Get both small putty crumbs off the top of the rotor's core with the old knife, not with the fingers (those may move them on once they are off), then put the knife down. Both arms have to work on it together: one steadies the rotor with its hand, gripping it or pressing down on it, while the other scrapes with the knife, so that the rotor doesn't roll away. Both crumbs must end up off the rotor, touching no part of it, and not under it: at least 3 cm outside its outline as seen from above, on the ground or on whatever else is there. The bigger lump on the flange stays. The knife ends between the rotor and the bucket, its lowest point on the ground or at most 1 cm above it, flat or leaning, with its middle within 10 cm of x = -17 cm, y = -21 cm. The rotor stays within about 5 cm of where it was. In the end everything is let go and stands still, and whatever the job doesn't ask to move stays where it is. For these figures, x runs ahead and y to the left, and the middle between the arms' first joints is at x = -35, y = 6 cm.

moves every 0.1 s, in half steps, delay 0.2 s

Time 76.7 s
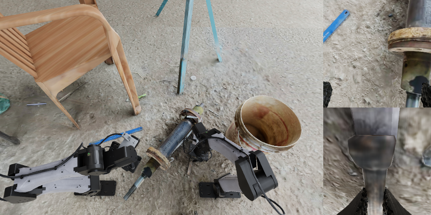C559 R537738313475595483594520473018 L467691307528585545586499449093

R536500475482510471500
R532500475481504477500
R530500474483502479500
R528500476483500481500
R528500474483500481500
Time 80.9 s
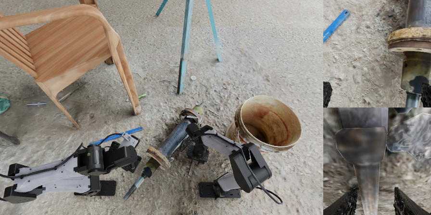C559 R542739310495597475594496466039 L467691307528585545586499449093

R493450503501498504500
R487424520512498504500
R485404532522500503500
R489402543535502494500
R499406544543504483500
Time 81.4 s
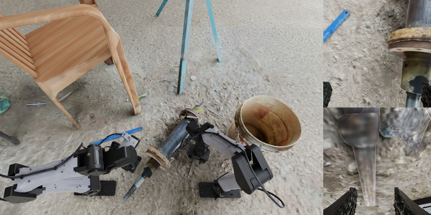C559 R542732310496597474594494466039 L467691307528585545586499449093

R503418545548508477500
R506426550550514476500
R506434550550516482500
R502438549549516488500
R499448542541512494500
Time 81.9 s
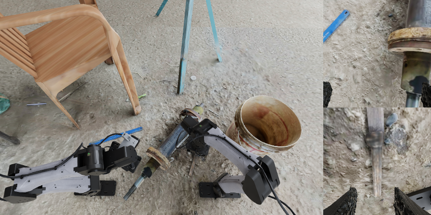C559 R541716318508600498593492463039 L467691307528585545586499449093

R496456538537510498500
R493466531528508502500
R492472527523504506500
R488476522519502507500
R487478520517500509500
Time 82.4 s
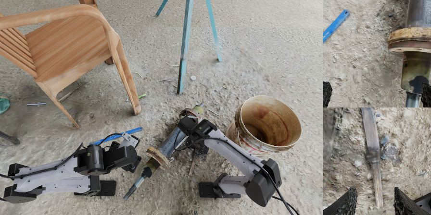C559 R542711322517598513589490456039 L467691307528585545586499449093

R485480518515500508500
R485480518515500510500
R485480518515498510500
R485480518515498510500
R485480518515498510500
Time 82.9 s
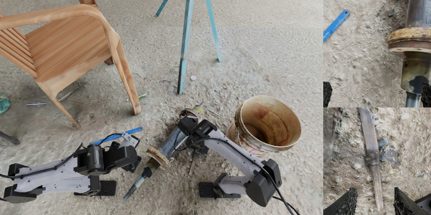C559 R543710322519597515589490455039 L467691307528585545586499449093

R485480518515498510500
R485480518513498510500
R485480518513498510500
R485484518513498510500
R487488516511498508500
R488488514511498508500
R488488514511498508500
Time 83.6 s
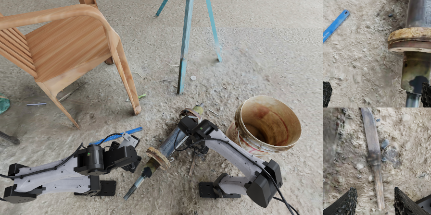C559 R543709323517597516589492455039 L467691307528585545586499449093

R488490514511498508500
R488490514509498508500
R488490514509498508500
R488490514509498508500
R488490514509498508500
R488490514509498508500
R488490514509498508500
R488490514509498508500
R488492514509498506500
R488496514507498505500
R490498511506498503500
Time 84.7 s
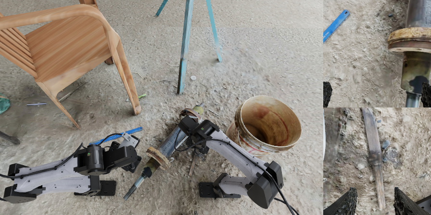C559 R542708323516597518589494455039 L467691307528585545586499449093

R491500509
R492500509
R492500509
R492500509
R493500507
R493500507
R495500507
R495500505
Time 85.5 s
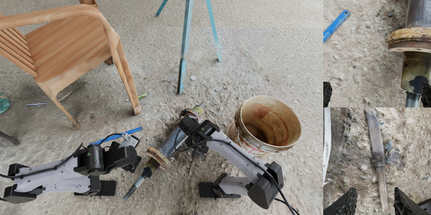C559 R542708324515597520589495455039 L467691307528585545586499449093

R495500505
R495500505
R495500505
R495500505
R495500503
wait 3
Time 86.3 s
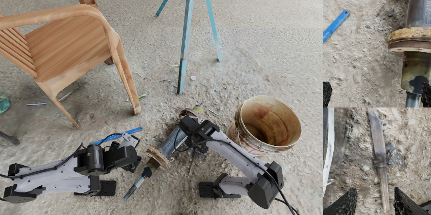C559 R541708325515597521589496455039 L467691307528585545586499449093

hold
hold
hold
hold
hold
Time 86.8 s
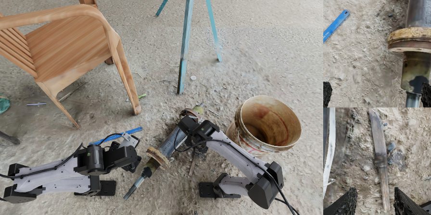C559 R541708325514597521589496455039 L467691307528585545586499449093

hold
hold
hold
hold
hold
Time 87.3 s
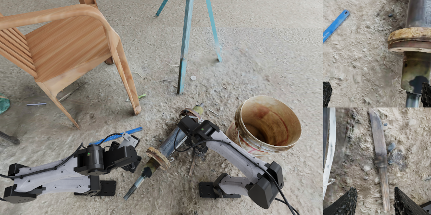C559 R541708325514597521589496455039 L467691307528585545586499449093

hold
hold
hold
hold
hold
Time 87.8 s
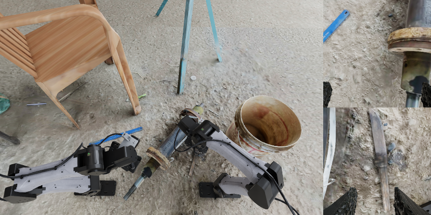C559 R541708325514597521589496455039 L467691307528585545586499449093

done
